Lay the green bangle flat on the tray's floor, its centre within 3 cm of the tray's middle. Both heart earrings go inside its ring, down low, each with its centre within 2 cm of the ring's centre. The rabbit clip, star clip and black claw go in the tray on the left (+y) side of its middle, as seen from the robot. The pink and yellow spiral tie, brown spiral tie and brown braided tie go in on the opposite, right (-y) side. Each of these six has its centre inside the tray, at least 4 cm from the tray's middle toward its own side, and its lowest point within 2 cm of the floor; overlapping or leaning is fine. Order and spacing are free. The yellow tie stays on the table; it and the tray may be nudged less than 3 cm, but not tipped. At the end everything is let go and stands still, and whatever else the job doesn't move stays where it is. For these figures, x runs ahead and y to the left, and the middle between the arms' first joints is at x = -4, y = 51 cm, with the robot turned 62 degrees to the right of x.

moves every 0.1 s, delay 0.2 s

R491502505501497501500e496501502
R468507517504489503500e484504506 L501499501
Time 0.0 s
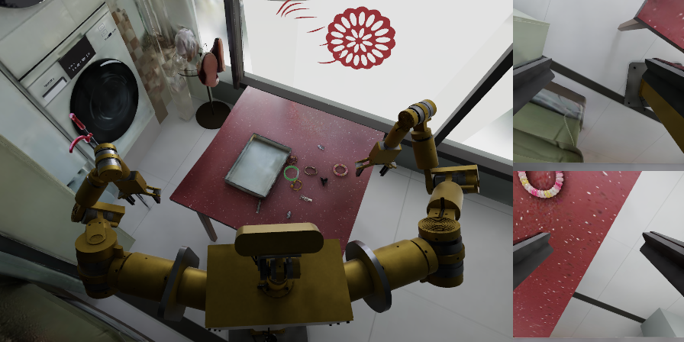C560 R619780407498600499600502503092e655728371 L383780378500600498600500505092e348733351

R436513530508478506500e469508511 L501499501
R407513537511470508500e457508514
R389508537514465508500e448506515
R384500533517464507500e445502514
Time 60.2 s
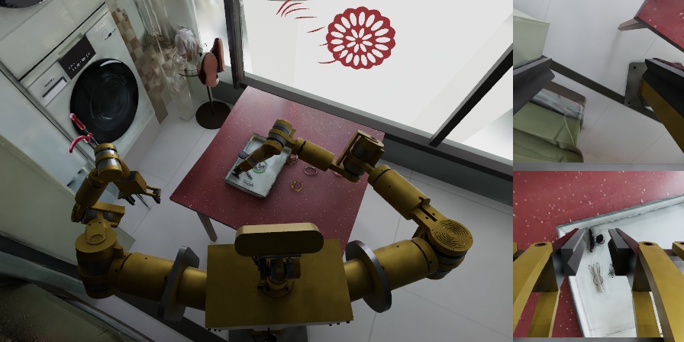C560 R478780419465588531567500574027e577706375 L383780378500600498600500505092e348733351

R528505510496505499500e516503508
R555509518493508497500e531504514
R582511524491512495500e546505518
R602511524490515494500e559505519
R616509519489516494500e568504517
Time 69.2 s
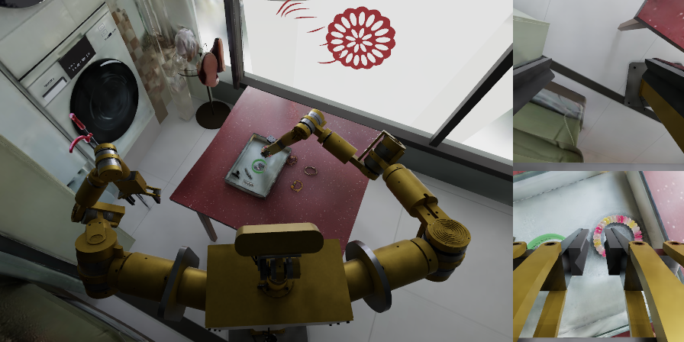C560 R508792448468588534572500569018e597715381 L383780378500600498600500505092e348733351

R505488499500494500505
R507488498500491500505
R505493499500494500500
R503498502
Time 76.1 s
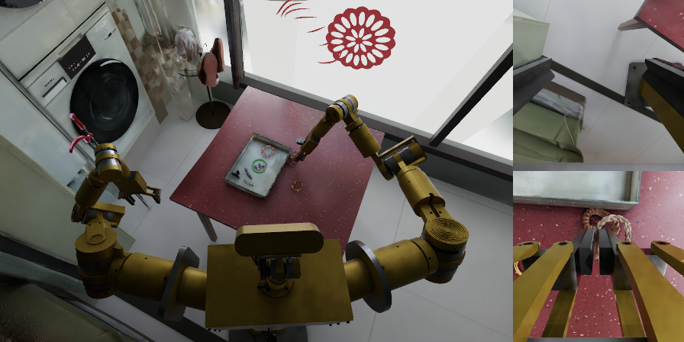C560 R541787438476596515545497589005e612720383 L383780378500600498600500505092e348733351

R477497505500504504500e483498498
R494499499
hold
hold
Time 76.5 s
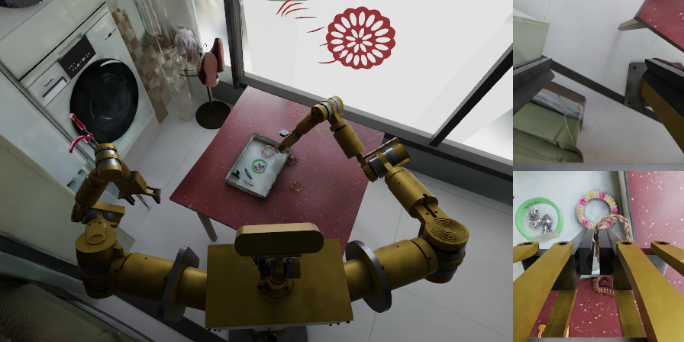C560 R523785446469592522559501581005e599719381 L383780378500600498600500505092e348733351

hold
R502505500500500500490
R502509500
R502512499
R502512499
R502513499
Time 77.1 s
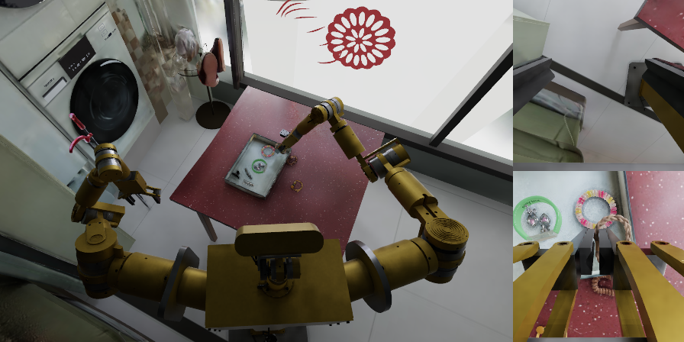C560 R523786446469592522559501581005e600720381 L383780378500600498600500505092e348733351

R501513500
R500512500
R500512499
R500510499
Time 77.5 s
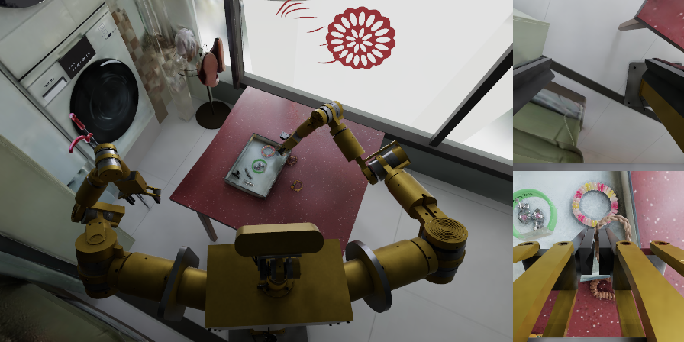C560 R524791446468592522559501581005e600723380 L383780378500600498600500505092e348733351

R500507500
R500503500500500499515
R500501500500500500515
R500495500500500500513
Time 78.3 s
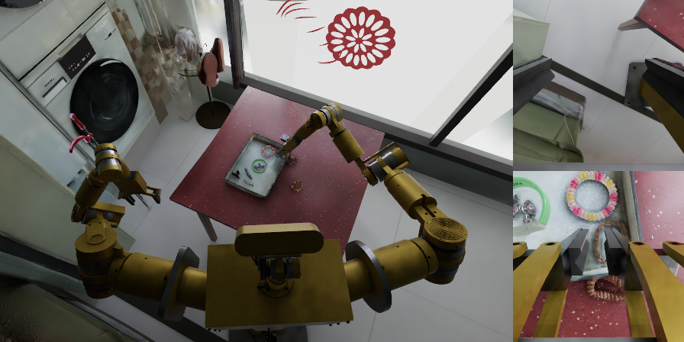C560 R525793446470593522559500581018e600723380 L383780378500600498600500505092e348733351

R501487500
R503488499500501500540
R505489499500501500540
R504494500500500500540
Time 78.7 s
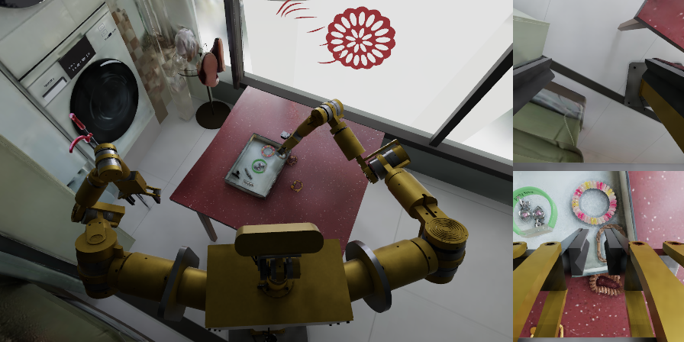C560 R525788446470593522559500581023e600721381 L383780378500600498600500505092e348733351

R502498500500500500524
R500500500500500500512
hold
hold
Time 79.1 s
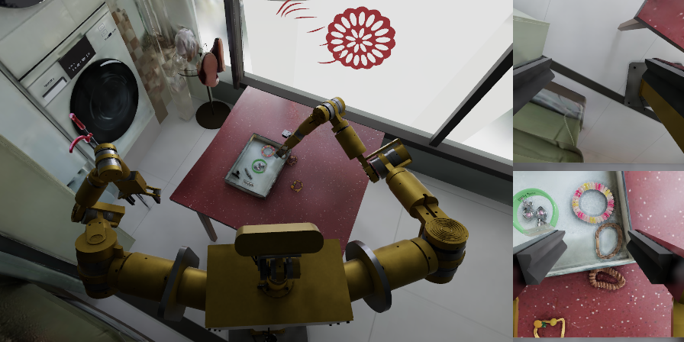C560 R526786445470593522560500580070e601720381 L383780378500600498600500505092e348733351

hold
R510502496499501498500e499503499
R531506488495502492500e494506497
R546510479490503489500e489507496
R536507479491503492500e490506496
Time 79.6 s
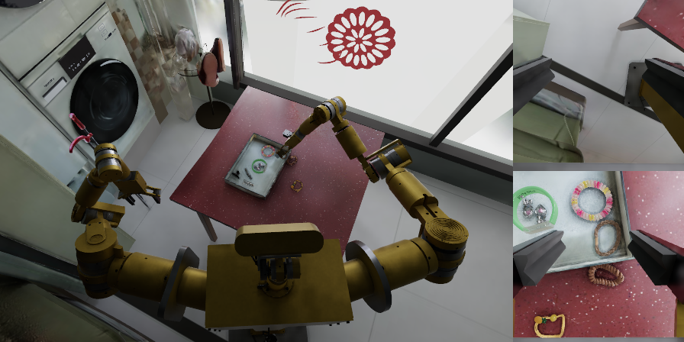C560 R530786445473594521560499580071e601721381 L383780378500600498600500505092e348733351

R514503489496502497500e496504498
R501501497
hold
hold
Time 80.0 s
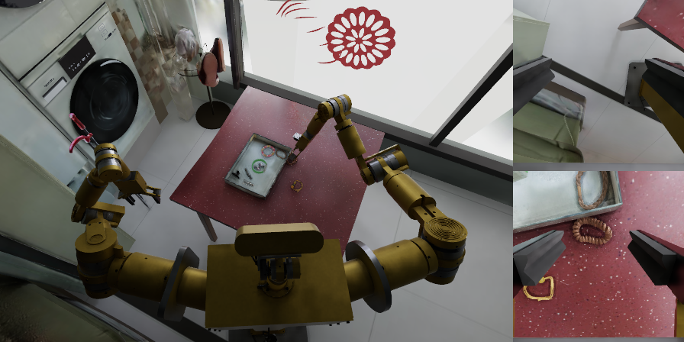C560 R543789440484598514563500578071e598723380 L383780378500600498600500505092e348733351

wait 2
R497504500500498500500
R494508501500497500500
R495510500500497500500
R497511498500497500500
R498512498
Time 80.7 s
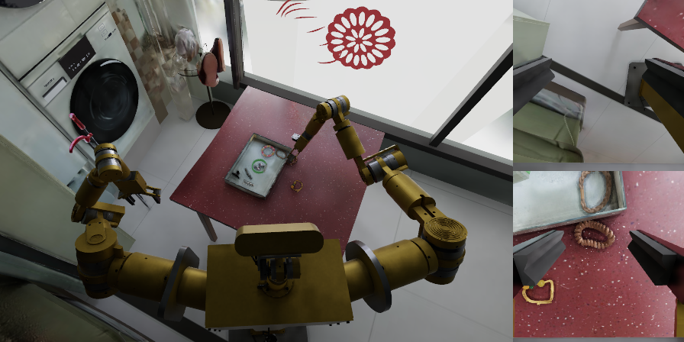C560 R541790440483598513561500579071e598723380 L383780378500600498600500505092e348733351

R498512499499498500500
R498512500
R498512501
R499512500
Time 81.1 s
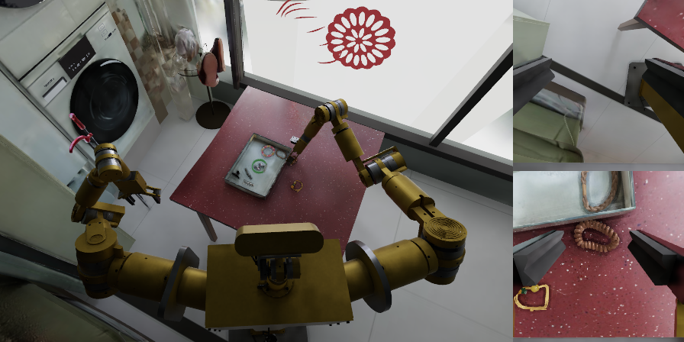C560 R540795440483598512559500581071e597725379 L383780378500600498600500505092e348733351

R500512499
R500510499
R500507499
R500503500500500500494
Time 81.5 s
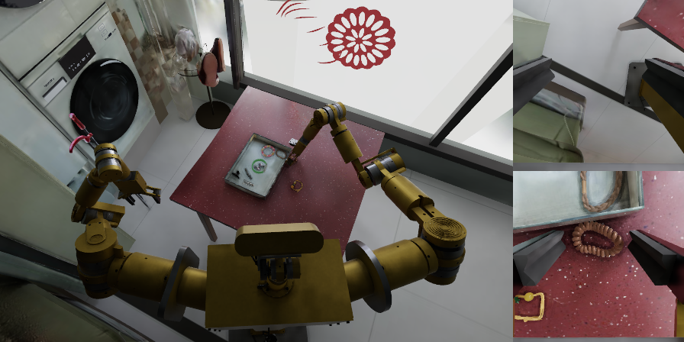C560 R540799440483598512559500581071e597726378 L383780378500600498600500505092e348733351

R500501500500500500494
R500500500500500500489
R500500500500500500489
R500500500500500500489
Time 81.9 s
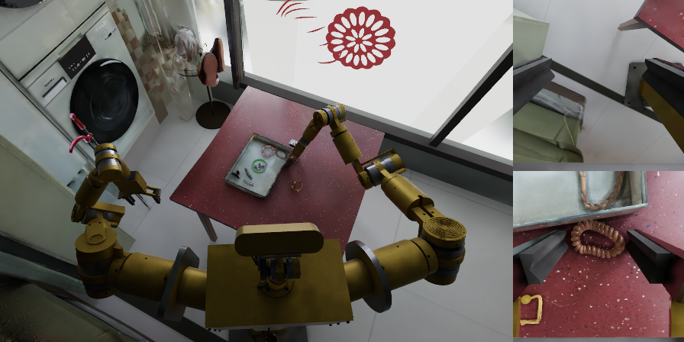C560 R540801440483598512559500581065e597727378 L383780378500600498600500505092e348733351

R500500500500500500489
R500500500500500500489
R500500500500500500489
R500500500500500500489
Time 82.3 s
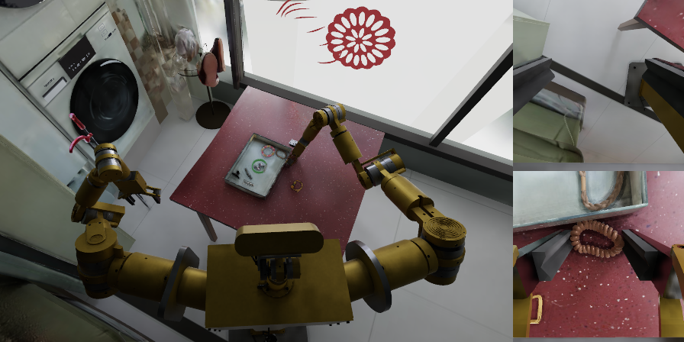C560 R540801440483598512559500581056e597727378 L383780378500600498600500505092e348733351

R500500500500500500494
R500500500500500500494
R500495500500500500494
R500489500500500500504
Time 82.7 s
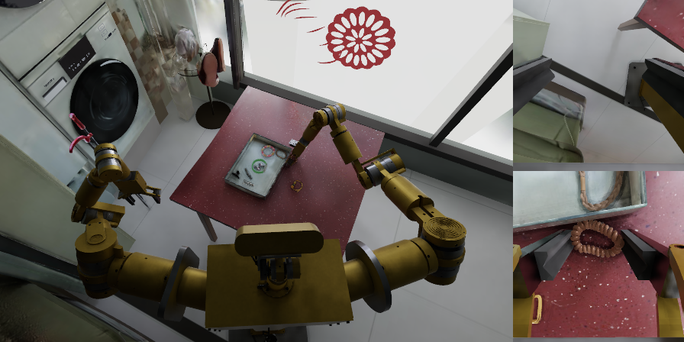C560 R540801440483598512559500581054e597726378 L383780378500600498600500505092e348733351

R500486500
R500486501
R500486501
R500486501
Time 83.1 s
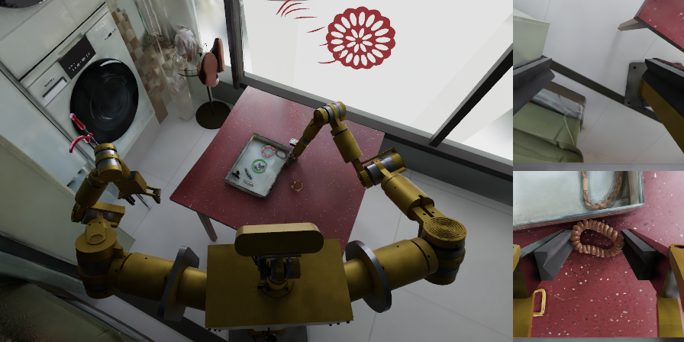C560 R540798439483598512558500581054e597725378 L383780378500600498600500505092e348733351

R500486501
R499486501
R499485501
R500485501
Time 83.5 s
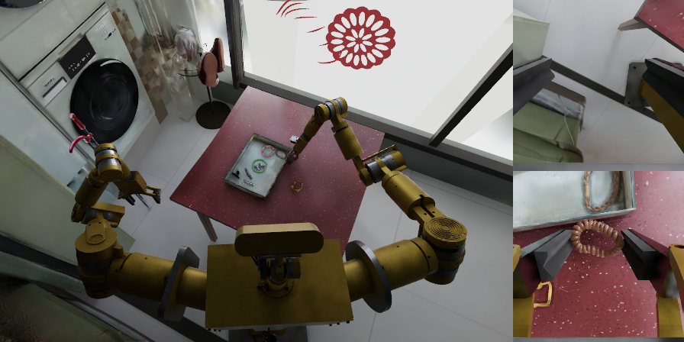C560 R540792439484598512558500581054e597723379 L383780378500600498600500505092e348733351

R500491501
R500497501
hold
hold
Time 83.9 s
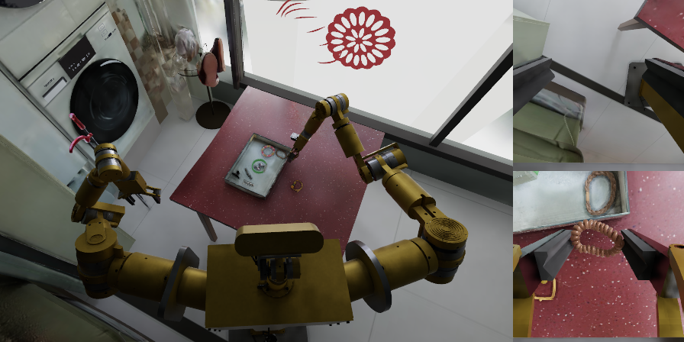C560 R540788439484598512558500581054e596721380 L383780378500600498600500505092e348733351

R480500501503495504500e497504498
R445498500507486510500e491509494
R439498496507485511500e489510493
R468500495503493505500e493505496
R493501497
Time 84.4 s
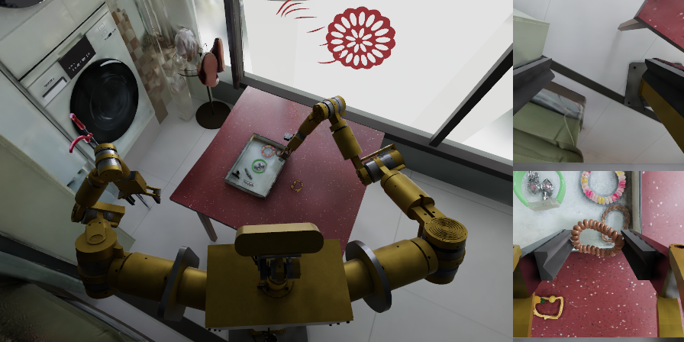C560 R527786440473595516549500587054e595722379 L383780378500600498600500505092e348733351

R499500499
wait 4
R498505500500500500490
R496510500
R497513500
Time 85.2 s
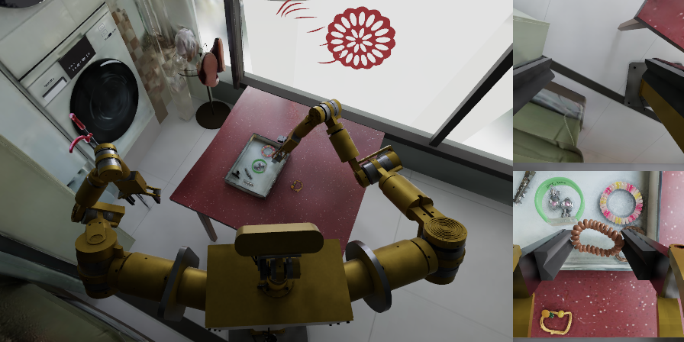C560 R521786438469594516545500589054e593724378 L383780378500600498600500505092e348733351

R499513499
R500508499
R500508500
R500510500
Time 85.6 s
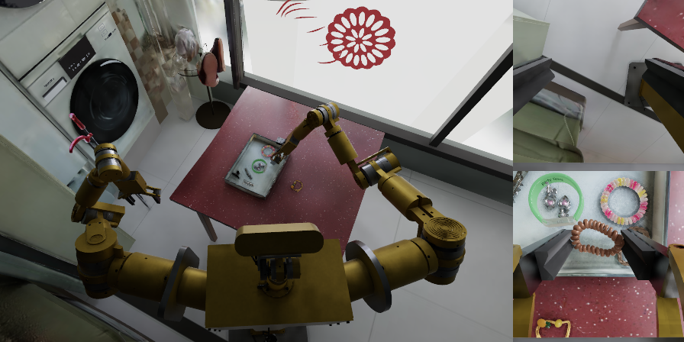C560 R520791438469594516545500589054e593725377 L383780378500600498600500505092e348733351

R501509499
R501506499
R500505500
R500503500500500500518
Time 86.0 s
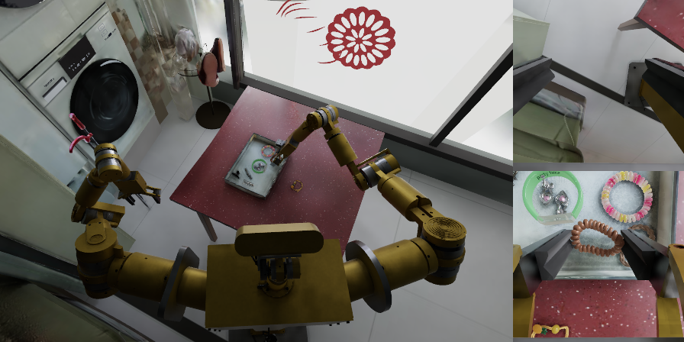C560 R520794438469594516545500589054e593727376 L383780378500600498600500505092e348733351

R500502500500500500518
R500496500500500500514
R500490500
R500487501
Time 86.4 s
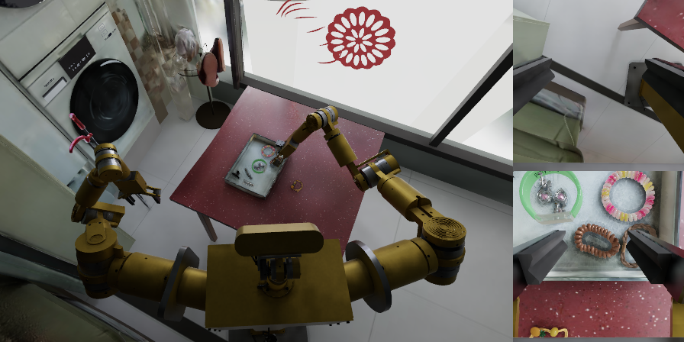C560 R520795438469594516545500589069e593727376 L383780378500600498600500505092e348733351

R500486501
R502487502500503500491
R504488502500506500491
R502492501500504500493
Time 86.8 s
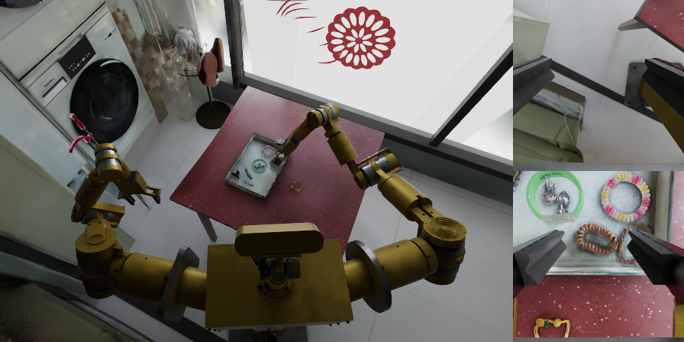C560 R521791438470594516546500589069e593725377 L383780378500600498600500505092e348733351

R500497501
hold
hold
hold
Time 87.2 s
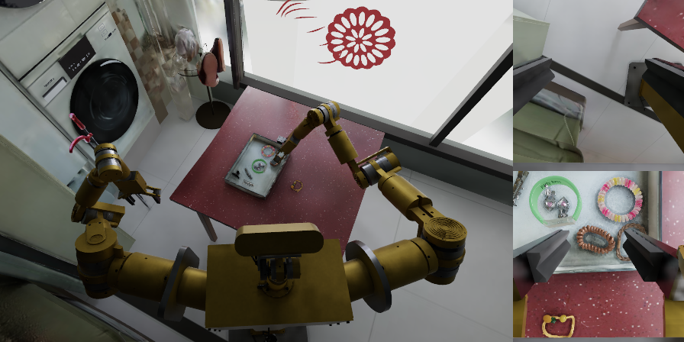C560 R521788438470594517550500587061e594725378 L383780378500600498600500505092e348733351

R527495512500505501500e515503503
R587483535499517501500e547505510
R638472549500526500500e571501513
R594482532501517499500e548500507
R562487518501511498500e531499503
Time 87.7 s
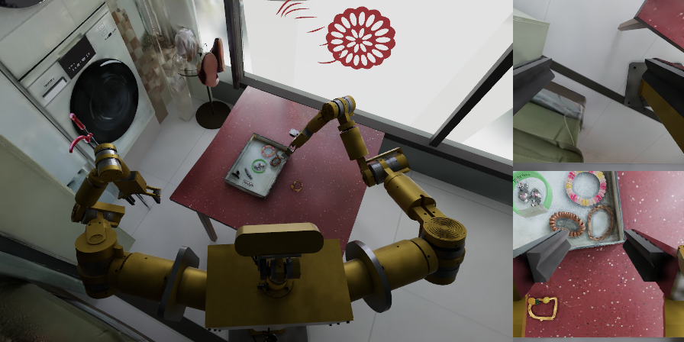C560 R542783447472594520562502579061e602725380 L383780378500600498600500505092e348733351

R530492506501505499500e515499501
R514497504
hold
hold
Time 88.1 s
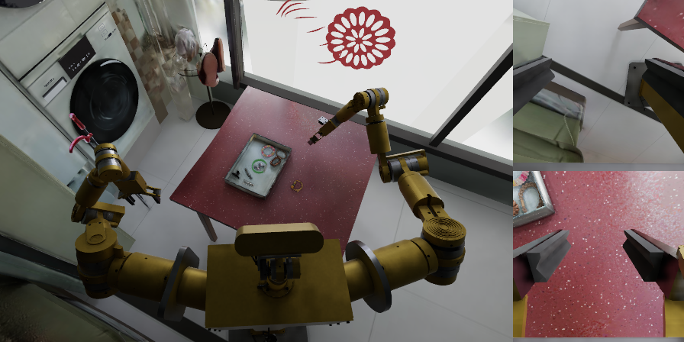C560 R566777456477594526573499569061e616725382 L383780378500600498600500505092e348733351

hold
hold
hold
hold
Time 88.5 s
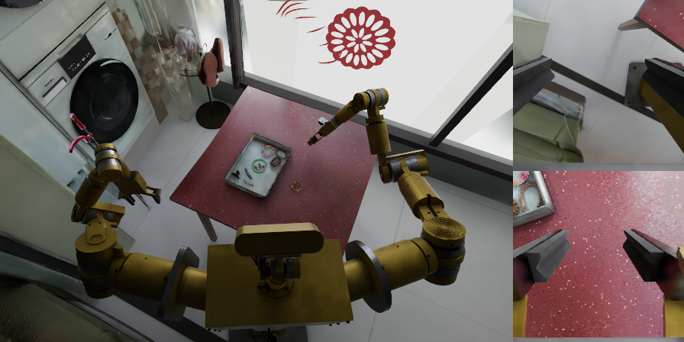C560 R566778456477594526573499569061e616725382 L383780378500600498600500505092e348733351

hold
hold
hold
hold
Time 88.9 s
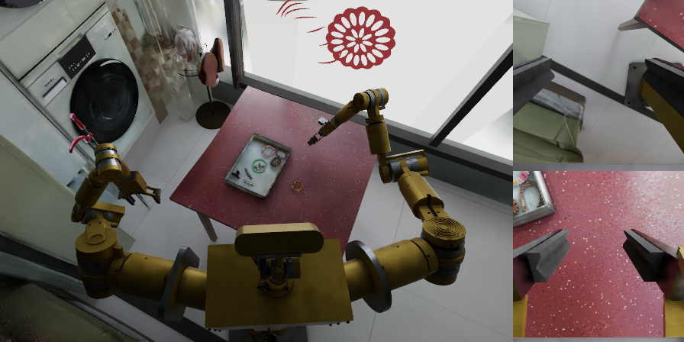C560 R566778455477594526573499569061e616725382 L383780378500600498600500505092e348733351

hold
hold
hold
hold
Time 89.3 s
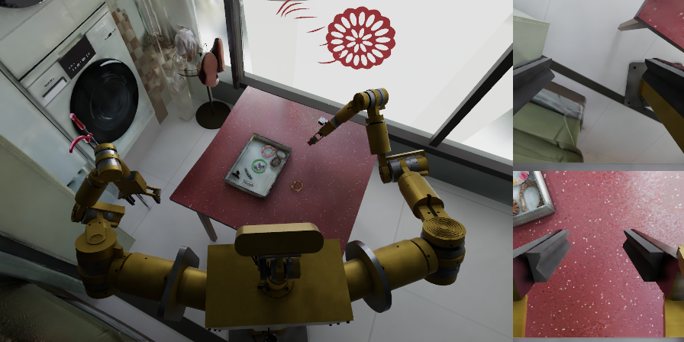C560 R566778455477594526573499569061e616725382 L383780378500600498600500505092e348733351

done
